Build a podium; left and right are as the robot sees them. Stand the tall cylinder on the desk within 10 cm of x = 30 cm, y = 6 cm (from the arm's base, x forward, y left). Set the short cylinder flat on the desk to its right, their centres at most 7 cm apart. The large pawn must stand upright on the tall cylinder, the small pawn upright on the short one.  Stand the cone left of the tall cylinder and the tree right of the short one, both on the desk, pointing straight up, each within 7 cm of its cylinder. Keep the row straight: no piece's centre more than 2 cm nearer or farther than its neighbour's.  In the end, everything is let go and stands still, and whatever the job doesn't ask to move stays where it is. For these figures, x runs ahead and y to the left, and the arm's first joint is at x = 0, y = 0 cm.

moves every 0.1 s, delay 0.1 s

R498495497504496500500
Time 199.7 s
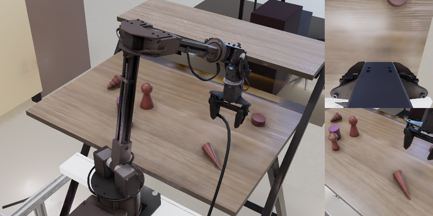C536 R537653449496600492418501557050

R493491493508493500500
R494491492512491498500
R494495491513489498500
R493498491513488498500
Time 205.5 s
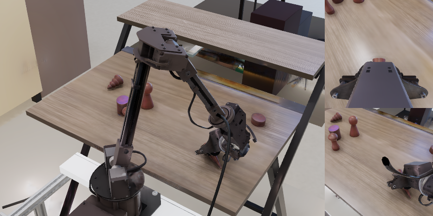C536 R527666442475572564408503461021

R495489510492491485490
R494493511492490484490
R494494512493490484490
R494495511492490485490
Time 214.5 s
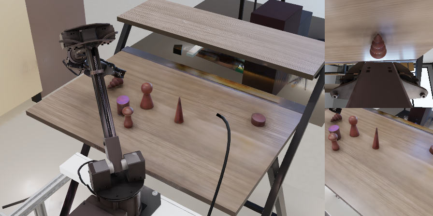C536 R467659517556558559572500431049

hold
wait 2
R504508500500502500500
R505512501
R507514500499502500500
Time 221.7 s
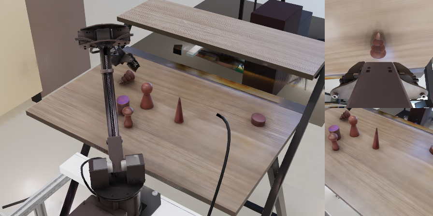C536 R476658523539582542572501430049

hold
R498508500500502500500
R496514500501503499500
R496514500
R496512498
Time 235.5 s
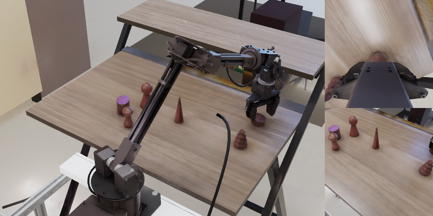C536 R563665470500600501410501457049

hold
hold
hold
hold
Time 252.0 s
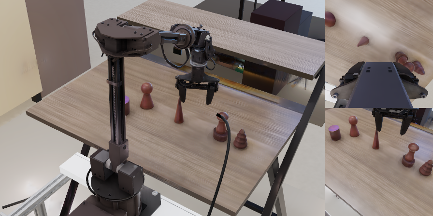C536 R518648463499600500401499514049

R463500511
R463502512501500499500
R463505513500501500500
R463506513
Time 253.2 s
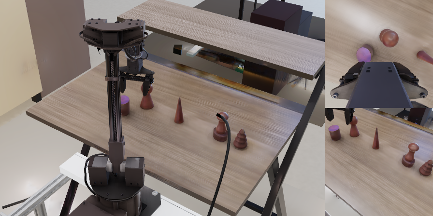C536 R481652479499600500402499520049

R485508508
R484509508
R485506507
R489504505
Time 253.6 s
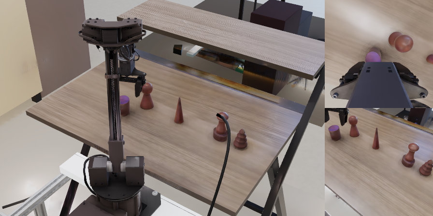C536 R476655482499600500402499520049

R493504502
R496506501
R497507500
R496508500499500499500
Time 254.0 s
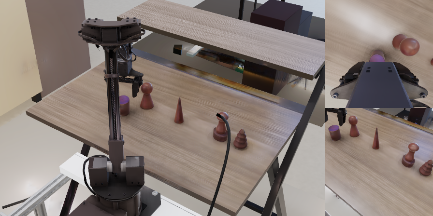C536 R475656483499600502402499520049

R496508499
R496507499
R497503499
R497502500
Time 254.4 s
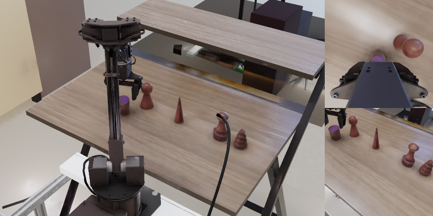C536 R475659483499600500402499520049

R497501500
R497501500
R497501500
R497501500
hold
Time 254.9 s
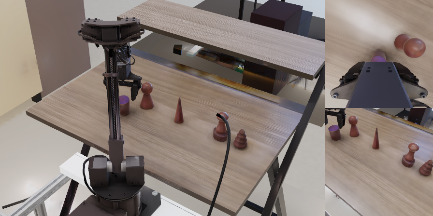C536 R474659483500600501402499520049

hold
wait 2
R500506500
R500511499
R500512499
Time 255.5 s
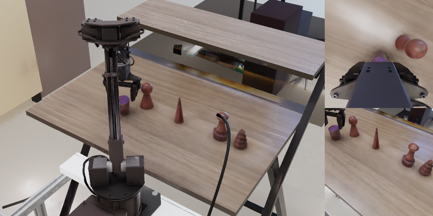C536 R474660483500600501402499520049

R500509499
R500508500
R500508499
R500506499
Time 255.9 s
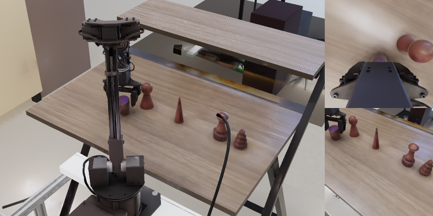C536 R474664483500600501402500520049

R500505499
R500506500
R500504500
hold
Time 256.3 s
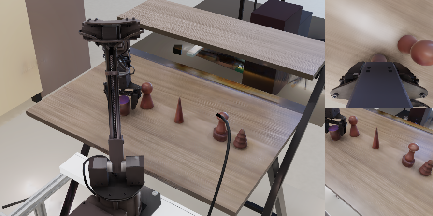C536 R474666483500600501402500520049

hold
hold
R500500500500500501460
R500500500500500501460
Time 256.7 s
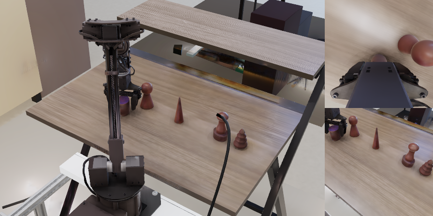C536 R474666483500600501402500520043

R500500500500500500464
R501500500500500500466
R500500500500500500466
R500500500500500500466
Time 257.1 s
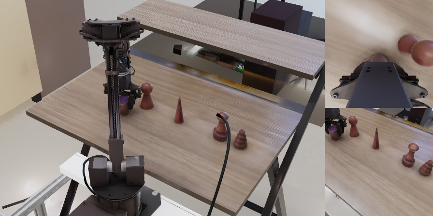C536 R474666483500600501402500520034

R506487500
R512474500501500501490
R520473492
R529476486501501501490
R530480482
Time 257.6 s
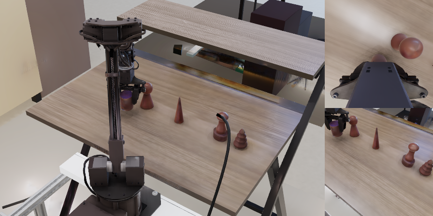C536 R478660481500600501402500518034

R529483478
R528483476501501501490
R528483474
R519488483
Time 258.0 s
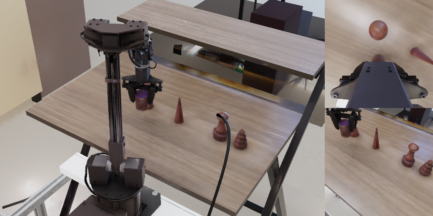C536 R488655472499600500402499517034

R520489486501498500490
R525487482500494500490
R532485479500496500490
R537488488501496500490
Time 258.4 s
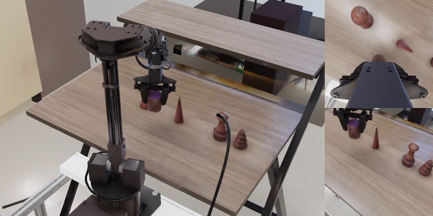C536 R497651466499600500401499511034

R539492497501496500490
R540494500500496500490
R528496500
R526505501500499500490
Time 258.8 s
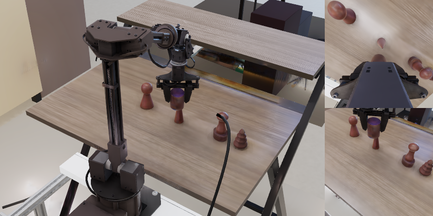C536 R510648464500600501400500503034

R530512504501495500490
R536516506501495499490
R524510503
R511514499500500500490
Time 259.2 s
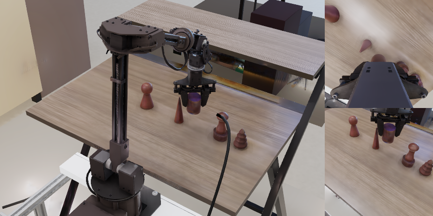C536 R520653465500600501400500496034

R505519497
R504522496499499501490
R503519495
R503510498
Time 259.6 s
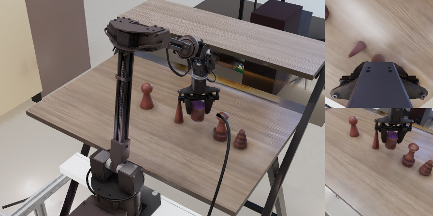C536 R522659466501600501400501494034

R502508498
R502508499
R501508499
R501508499
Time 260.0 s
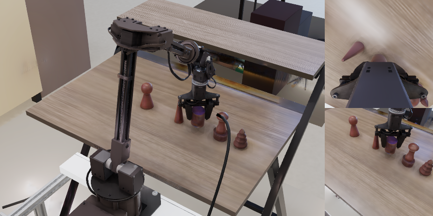C536 R522663466500600501400500494034

R501506499
R501506499
R501506500
R501506499
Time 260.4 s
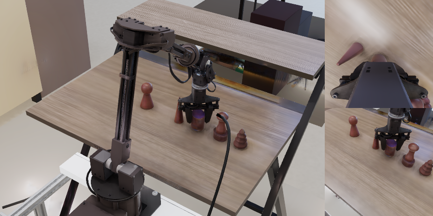C536 R522665466500600501400500494034

R501503499
hold
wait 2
R501500500500499500517
R501500500500500500517
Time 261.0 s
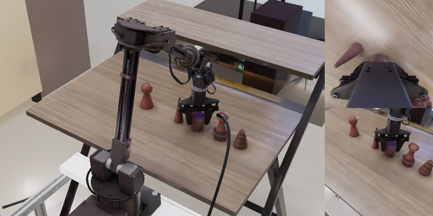C536 R522666466500600501400500494035

R501500500500500500514
hold
hold
hold
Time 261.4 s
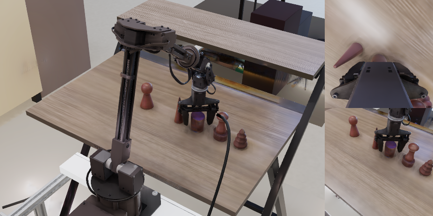C536 R522667466500600501400500494049

hold
R502487500
R504473501501500499500
R495461501
R488451505
R477461509
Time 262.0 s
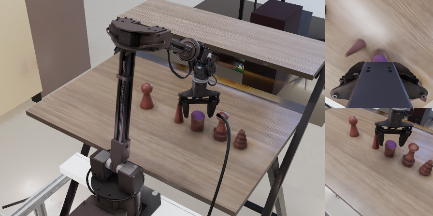C536 R522658465499600500400499494049

R468474512
R465482511
R468489517499497499500
R469496523499496499500
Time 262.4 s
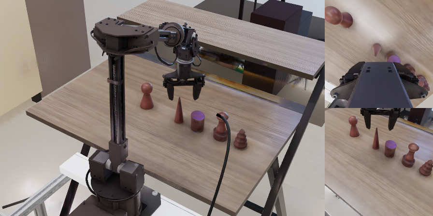C536 R511648469499600501400499495049

R470500525499495499500
R471503526498495500500
R474502527498495500500
R477502525499495500500
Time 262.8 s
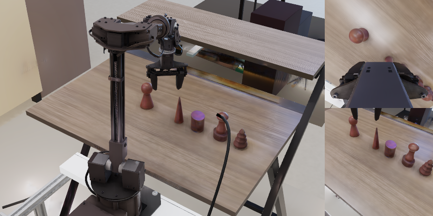C536 R501648479500600502400500490049

R483502516499496500500
R485502512
R484501510499498500500
R484501510499497500500
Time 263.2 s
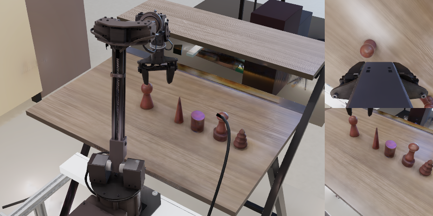C536 R496648486499600502401499486049

R486500508
R488501506
R492500503
R493501503
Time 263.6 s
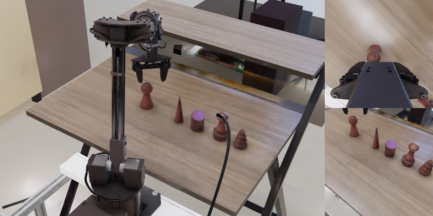C536 R492649489499600501401499484049

R493502504
R492503505500499499500
R492504505
R493502504
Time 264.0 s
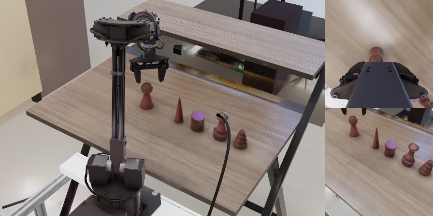C536 R491650490499600500401499483049

R495501502
R496499502
R496499501
R496498501
R497499501
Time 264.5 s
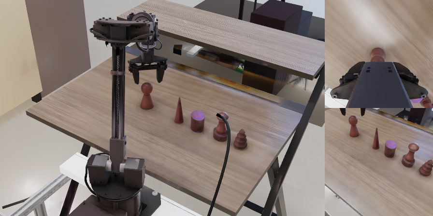C536 R490651490499600500401499483049

R498499501
hold
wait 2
R499507499
R499514497
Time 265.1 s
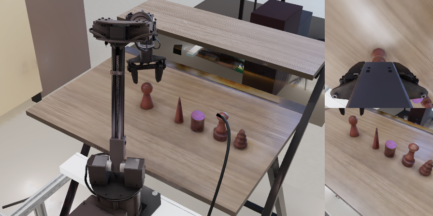C536 R490651491499600501401499483049

R500516497
R500512496498500500500
R500510498
R500510498
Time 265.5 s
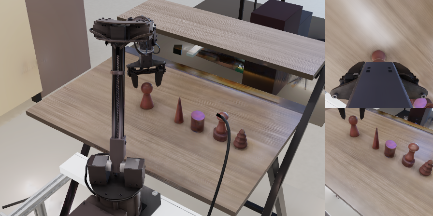C536 R489654491500600502401500483049

R500511498
R500510498
R500509498
R500510498
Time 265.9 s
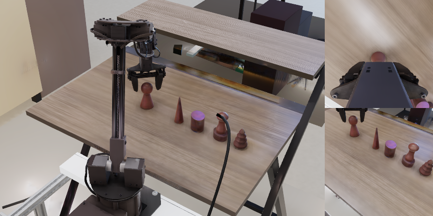C536 R489658491500600502401500483049

R500507498
R500504498
R500503498
R500503498
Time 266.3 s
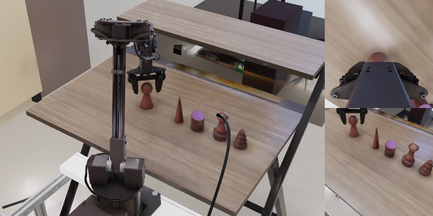C536 R490659491500600501401500483049

R500502499
hold
hold
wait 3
R500500500499500501460
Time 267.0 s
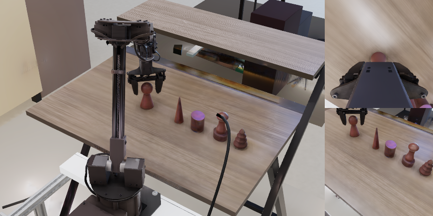C536 R489660490500600501401500483049

R500500499499499501460
R500500499500500500464
R500499500500500500470
R500499500500500501470
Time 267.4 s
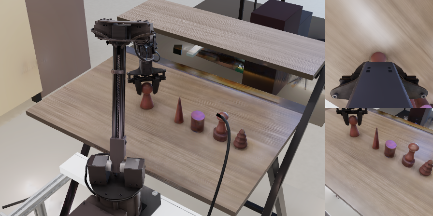C536 R489660490500600501401500483031

R500500499500500501470
R503486500
R506471500501500500490
R515461492
R522453487503500500490
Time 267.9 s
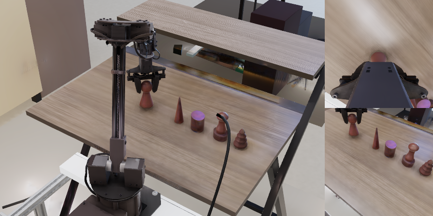C536 R490656489499600498402499482031

R531457476
R535462469501501501490
R535472471
R533482474502503500490
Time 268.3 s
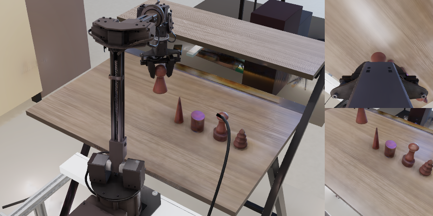C536 R500640481499600500402499481031

R530487475
R532493477
R535499480502501500490
R535503481
